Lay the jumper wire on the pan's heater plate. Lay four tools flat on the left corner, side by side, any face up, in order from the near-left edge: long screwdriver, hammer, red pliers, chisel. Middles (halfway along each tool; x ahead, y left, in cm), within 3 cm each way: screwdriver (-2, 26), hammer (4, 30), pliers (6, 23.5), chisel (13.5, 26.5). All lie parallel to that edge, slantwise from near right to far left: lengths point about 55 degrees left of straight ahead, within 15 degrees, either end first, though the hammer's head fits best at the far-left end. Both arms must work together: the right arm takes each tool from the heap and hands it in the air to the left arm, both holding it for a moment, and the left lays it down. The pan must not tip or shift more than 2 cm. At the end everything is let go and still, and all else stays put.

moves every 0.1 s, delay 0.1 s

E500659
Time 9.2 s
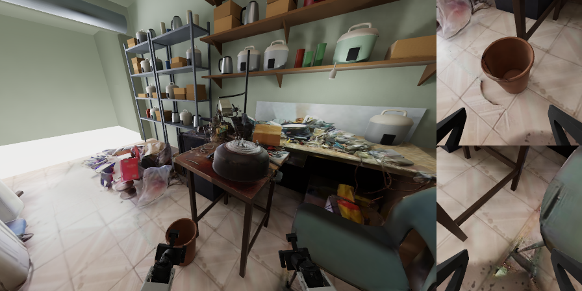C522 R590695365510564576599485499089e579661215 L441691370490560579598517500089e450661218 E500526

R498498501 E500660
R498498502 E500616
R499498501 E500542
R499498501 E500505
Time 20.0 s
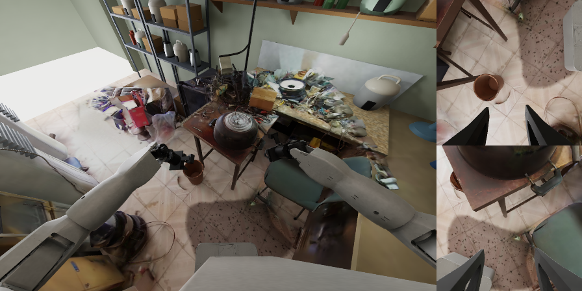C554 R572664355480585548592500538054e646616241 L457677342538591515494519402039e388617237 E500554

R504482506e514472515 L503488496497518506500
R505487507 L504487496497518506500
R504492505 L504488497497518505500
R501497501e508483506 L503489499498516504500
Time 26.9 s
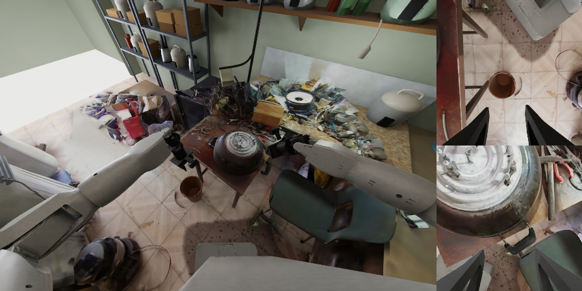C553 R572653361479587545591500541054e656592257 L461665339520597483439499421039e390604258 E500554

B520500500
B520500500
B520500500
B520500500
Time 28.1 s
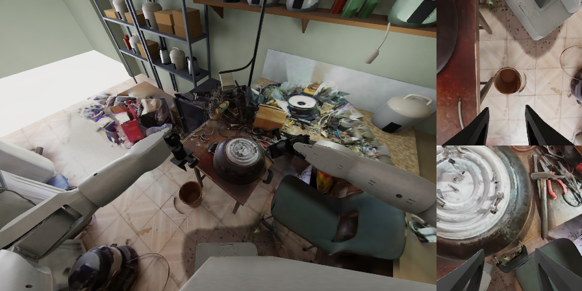C552 R569657361479587545591500542054e654596259 L458668339520597484439499421039e388608258 E500554

B520500500
B520500500
B520500500
B521500500
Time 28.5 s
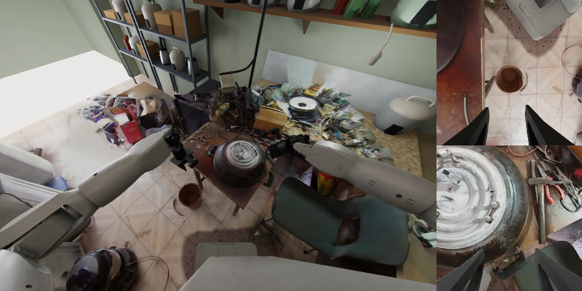C553 R570656360480587545591500541054e654595256 L458668339520597483438499421039e387607259 E500554

B521500500
B521500500
B520500500
B520500500
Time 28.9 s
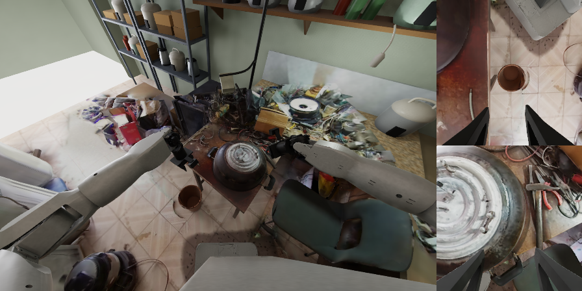C553 R569656359479587545591500542054e654595256 L458668337520597483439499421039e387608256 E500554

B520500500
B520500500
B520500500
B520500500
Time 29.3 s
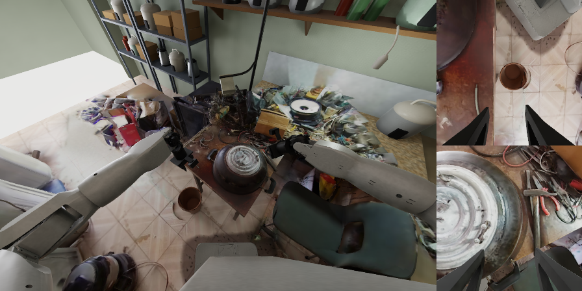C553 R571656357480587546591500540054e655595253 L460668337520597483438499422039e388608257 E500554

B520500500
B520500500
B520500500
B520500500
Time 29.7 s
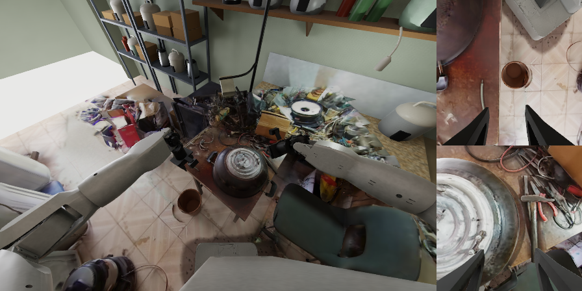C554 R568661357480587546591500541054e652600253 L457673337520597483438499422039e385613257 E500554

B520500500
B520500500
B520500500
B520500500
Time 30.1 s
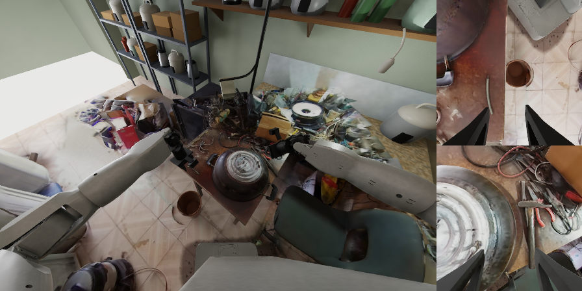C553 R570656359480587546591500540054e654595254 L459668338520597483438499422039e387607258 E500554

B520500500
B520500500
B520500500
B520500500
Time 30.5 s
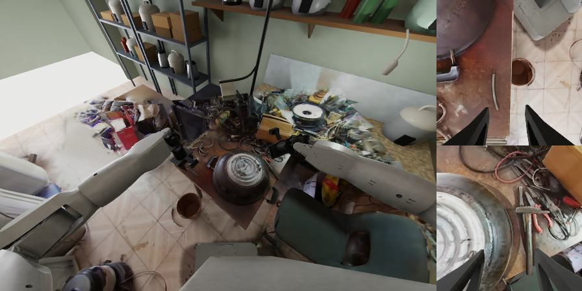C554 R569658357479587545591500541054e653597253 L457670335520597483439499421039e387609255 E500554

B520500500
B520500500
B515500500
B510500500
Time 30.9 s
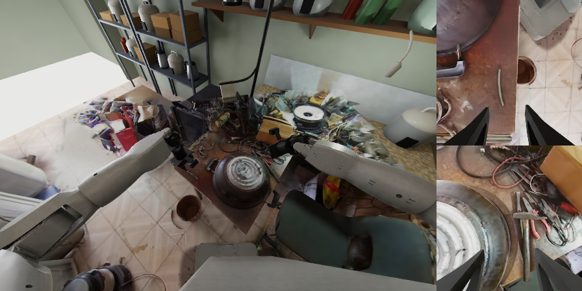C553 R574653357480587545591500541054e658592253 L462665336520597483438499421039e391604256 E500554

B506500500
hold
hold
hold
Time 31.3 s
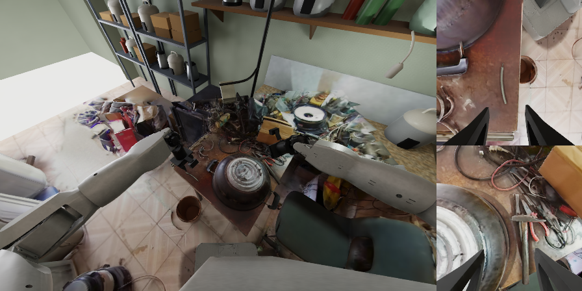C553 R571657358480587545591500541054e655595254 L460668337520597483438499421039e388608257 E500554

hold
R504505499499499500481 L500503501501500500487
R508511498498499500481 L500507502501500501486
R515521497495500499490 L499515504502499503493
R520529495493500499500e504489502 L498521505503498504500e503498504
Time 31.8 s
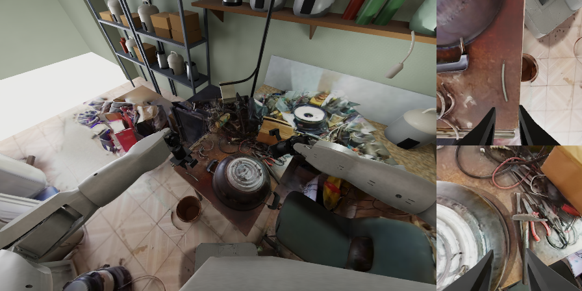C553 R572659357478587544591502542034e655595254 L458670339518597486439500421025e389608257 E500554

R517524496495500499500e504487504 L502518503502499503500e502497505
R518519500496500499500 L499516504501499504500
R519516504496500500500 L498515511503498504500
R521523500495500499500 L499517510504498504500
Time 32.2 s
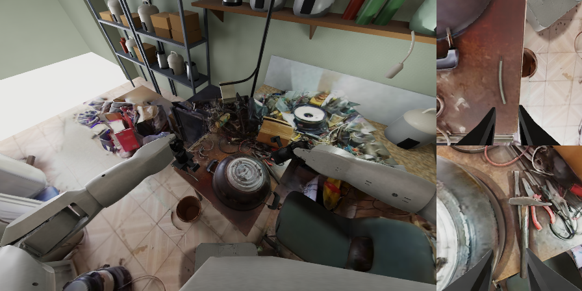C553 R577670354479591535590505542034e656593254 L458678339514598487439498421025e389609258 E500554

R517531495492499498500 L501521504502498504500
R513535495491499498500e494498512 L501524502502499503500
R509531498493499498500e493497515 L501522503502499503500
R500520505495499499500 L501520500
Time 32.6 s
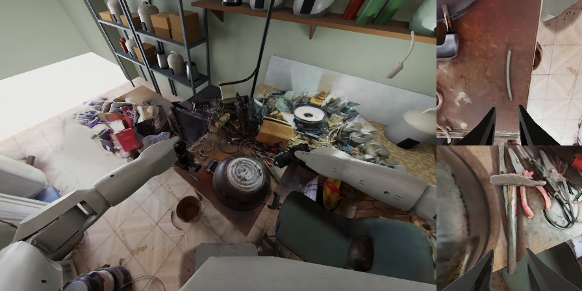C553 R587685351482595524590506542034e655593256 L457686344508599494442500419025e393611259 E500554

R498512510496500499500 L502516499
R497513506496499498500 L502513499
R496513501496499499500e492495516 L501511498500500501500
R497512499497499499500e494491515 L501509498
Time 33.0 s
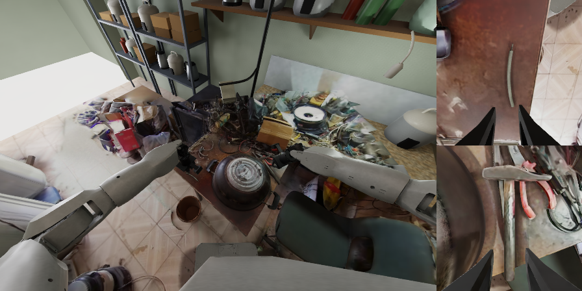C553 R588692353484597518590507542034e651594261 L457692345507600494442499418025e395613259 E500554

R498503505 L502507497
R498498510500500500500 L502505497
R497501507 L501505498
R496506502498500499500e494493513 L501506497
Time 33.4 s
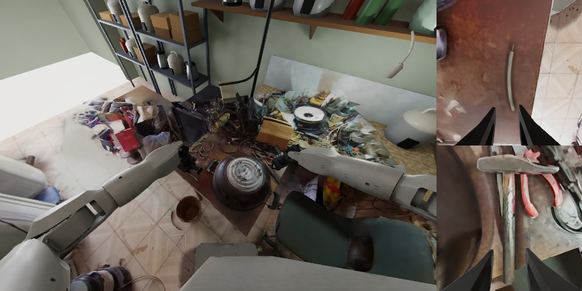C553 R588695354485598516590507542034e650593265 L457694345506600495442499418025e396614260 E500554

R495507499497499499500e494492513 L501507497
R496502504 L502506497
R497496509 L502504497
R498496505 L502502497
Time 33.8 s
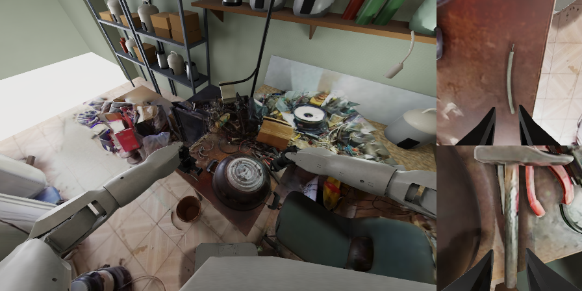C553 R587699352486598512590508542034e648592268 L457696345506600495443499418025e397615260 E500554

R498498501 L501501498
R498499500 L501501497
R498499500 L501500498
hold
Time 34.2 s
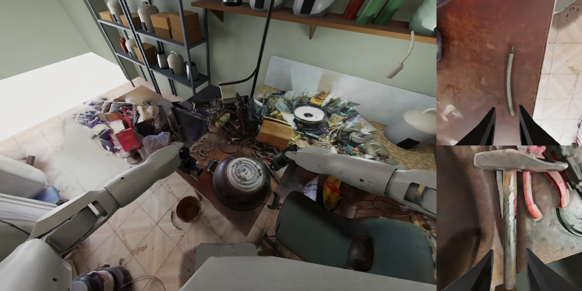C553 R587698353486598513590508542034e648592268 L457697344506600494442499418025e397615259 E500554

R498499500
hold
hold
hold
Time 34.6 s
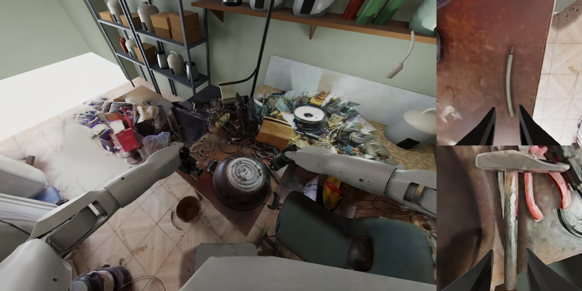C553 R587698353486598513590508543034e648592268 L457697344506600494442499418025e397615259 E500554

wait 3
L500501499
L500503499
L502509499500499500500
L502513497
L502516496
R500498501 L502517497
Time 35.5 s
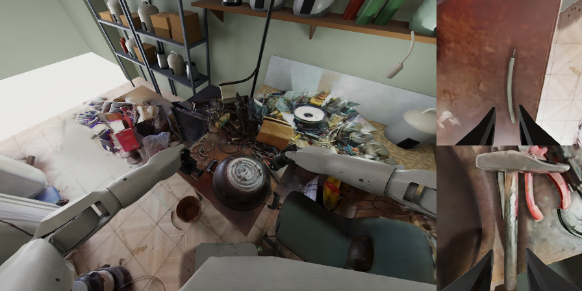C553 R587698353486598513590508543034e648592268 L458700344506600495443499418025e398616259 E500554

L501515499
L501513499
L501509499
L500506499
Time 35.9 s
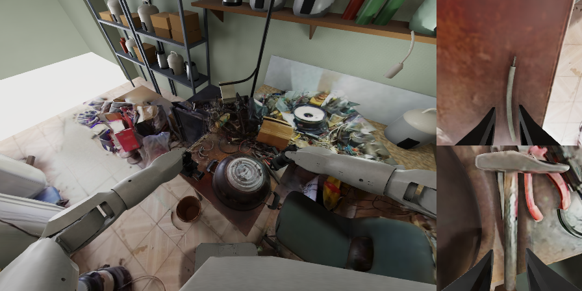C553 R587698353486598513590508543034e648592268 L458707343506600495443499418025e400618259 E500554

L500502499
L499501500
L499500500500499499494
L499499500500499499494
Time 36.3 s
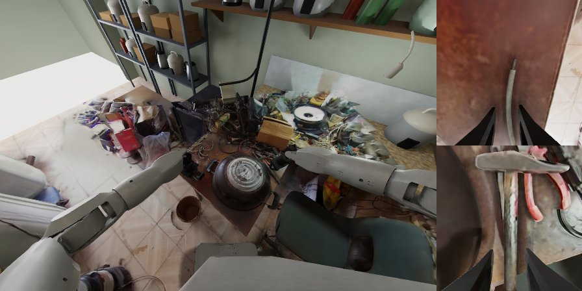C553 R587698353486598513590508543034e648592268 L458708343506600495443499418024e401619259 E500554

L499499499500500500488
L500499499500500500489
L500498500500500500491
L499498500500500500494
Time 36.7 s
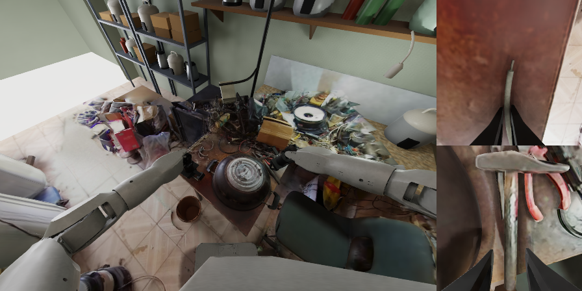C553 R587698353486598513590508543034e648592268 L459709343506600495443499418008e401619259 E500554

L499498500500500500495
L500498500500500500495
L500498500500500500495
L500499500500500500504
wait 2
L500497500
L500495500
L501484500
L503473500
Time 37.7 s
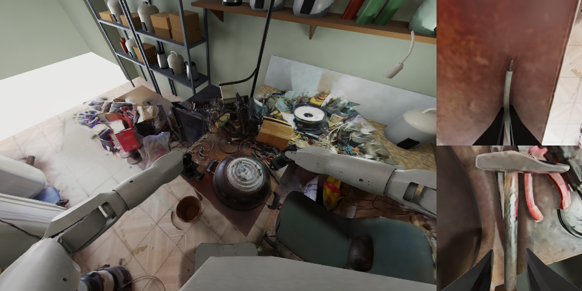C553 R587698353486598513590508543034e648592268 L459708343506600494443499418006e400619259 E500554

L509460500501497500500
L514451503503496499500
L526448503504495498500
L532450501505494498500
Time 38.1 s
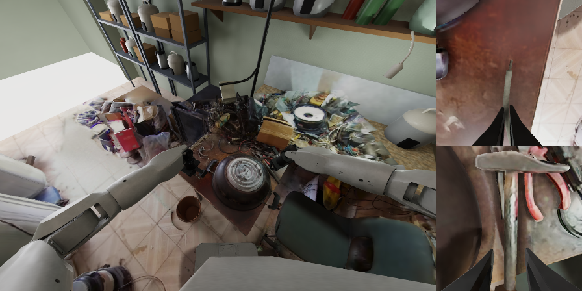C553 R587698353486598513590508543034e648592268 L464694341507600495446500416006e398616259 E500554

L536453498504494498500
L538454497504494497500
L539454498505493497500
L539453498505493497500
